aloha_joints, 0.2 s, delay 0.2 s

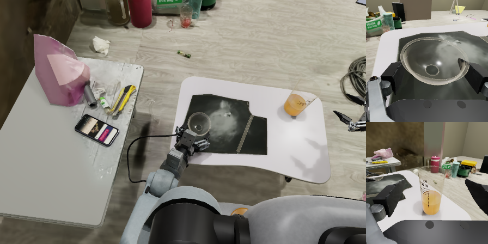R joints -57 47 30 73 41 10 -66, 517 -285 178, 58 81 -6, 82 -58 0, 92. L joints 86 -69 -25 -99 -14 -8 11, 438 181 24, 91 -34 -25, -35 -94 0, 80. Camera -34 232 923, 47 1 -88, 12 -99 5
[1.507, -1.209, -0.431, -1.724, -0.253, -0.142, 0.196, 0.87, -0.996, 0.815, 0.525, 1.281, 0.717, 0.181, -1.149, 1.00]

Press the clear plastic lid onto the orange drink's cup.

[1.498, -1.205, -0.392, -1.853, -0.163, -0.066, 0.142, 0.84, -0.996, 0.815, 0.525, 1.281, 0.717, 0.181, -1.149, 1.00]
